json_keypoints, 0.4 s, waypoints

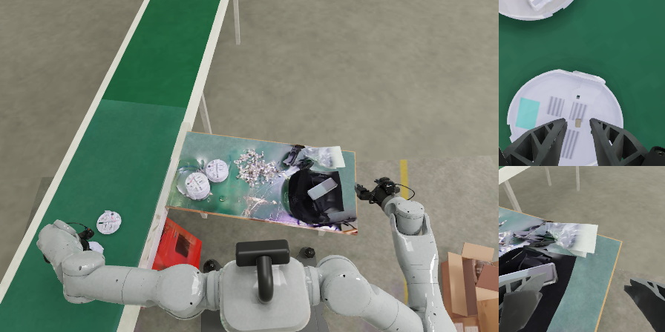R 389 -442 219, 80 15 -58, 16 -99 -3, 79. L 222 693 16, 0 -1 -100, -56 -83 1, 21. Camera -105 27 1299, 49 -1 -87, -5 -100 -2
{"right": {"points": [293.0, -459.1, 288.6, 381.4, -392.8, 220.6, 397.4, -490.3, 218.1]}, "left": {"points": [222.8, 694.0, 136.3, 211.0, 676.1, 16.5, 234.0, 709.9, 16.1]}}

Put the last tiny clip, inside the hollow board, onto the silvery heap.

{"right": {"points": [292.8, -459.1, 287.6, 381.3, -392.8, 219.7, 397.3, -490.3, 217.2]}, "left": {"points": [222.8, 691.8, 138.3, 210.6, 673.7, 18.5, 234.2, 708.3, 18.1]}}
